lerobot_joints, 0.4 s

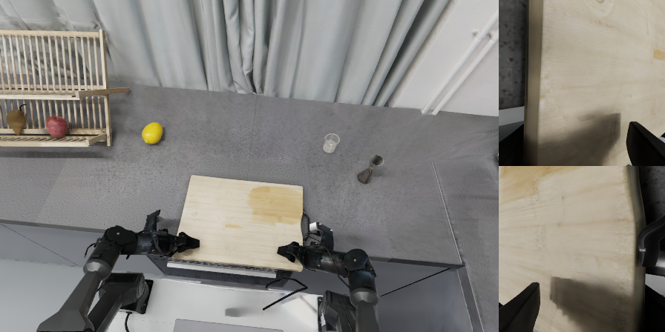R joints -9 47 -15 53 62 -28, 130 -153 14, 26 66 -71, -2 -73 -68, 70. L joints 5 49 -14 -57 61 29, 127 145 13, 24 -70 -67, 1 -69 72, 66. Camera -126 -37 883, 53 3 -85, 9 -100 2
{"right_j1.pos": -8.9, "right_j2.pos": 47.1, "right_j3.pos": -15.2, "right_j4.pos": 53.1, "right_j5.pos": 62.4, "right_j6.pos": -28.0, "right_grip.pos": 70, "left_j1.pos": 4.8, "left_j2.pos": 49.1, "left_j3.pos": -14.3, "left_j4.pos": -57.0, "left_j5.pos": 61.1, "left_j6.pos": 28.7, "left_grip.pos": 66}

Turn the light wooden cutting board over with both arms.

{"right_j1.pos": 2.3, "right_j2.pos": 42.3, "right_j3.pos": -30.7, "right_j4.pos": 44.1, "right_j5.pos": 56.6, "right_j6.pos": 4.4, "right_grip.pos": 65, "left_j1.pos": -5.6, "left_j2.pos": 42.5, "left_j3.pos": -29.9, "left_j4.pos": -46.2, "left_j5.pos": 55.8, "left_j6.pos": -6.3, "left_grip.pos": 56}
